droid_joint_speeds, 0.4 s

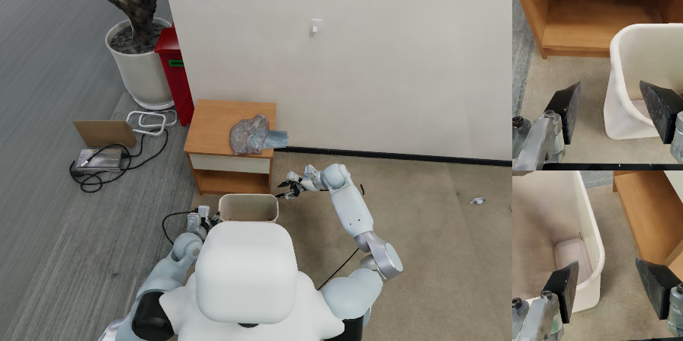R joints -23 55 -6 73 8 -20 -71, 556 -100 315, 13 72 -68, 98 -19 -2, 51. L joints 79 -57 -17 -127 -55 41 -36, 445 183 313, 75 -13 -65, -7 -99 12, 51. Camera -99 -17 1483, 55 1 -84, 3 -100 0

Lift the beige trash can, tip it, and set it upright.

[0.33, 0.10, -0.37, -0.27, 0.03, 0.14, -0.14, 0.50, -0.19, 0.05, 0.24, 0.00, -0.27, -0.02, -0.46, 0.51]
